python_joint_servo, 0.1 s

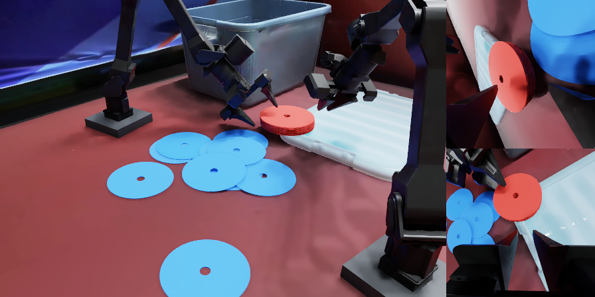R joints -40 111 83 -38 -20 -17, 294 -86 124, 5 51 -86, 90 -40 -19, 26. L joints 33 105 44 16 12 98, 274 96 55, 33 -65 -68, -37 58 -73, 86. Camera -516 -527 499, 62 62 -49, 71 -71 0
right.servo_j([-0.693, 1.929, 1.441, -0.666, -0.349, -0.290])
right.gripper.move(0.026)
left.servo_j([0.573, 1.826, 0.776, 0.277, 0.212, 1.709])
left.gripper.move(0.086)

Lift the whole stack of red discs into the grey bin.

right.servo_j([-0.686, 1.892, 1.393, -0.646, -0.328, -0.279])
left.servo_j([0.561, 1.899, 0.838, 0.306, 0.196, 1.746])
left.gripper.move(0.085)
